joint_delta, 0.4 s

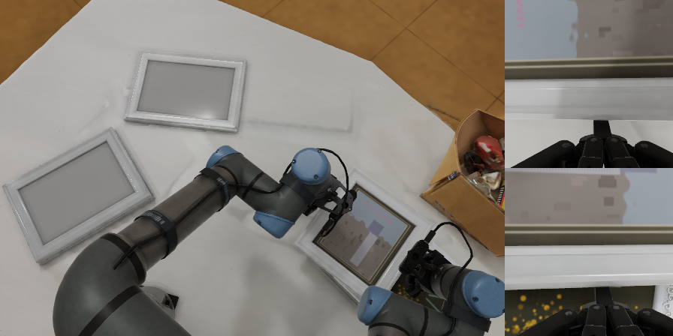R joints -97 -67 -144 -49 98 -75, 304 -386 114, 19 11 -98, 91 -38 14, 0. L joints -113 -100 -116 -47 80 89, 414 -121 112, 6 -22 -97, -91 39 -14, 1. Camera 125 -14 1148, 30 9 -95, 28 -96 0

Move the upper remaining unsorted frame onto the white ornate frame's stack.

R449502500494512462500 L467488513505499477499
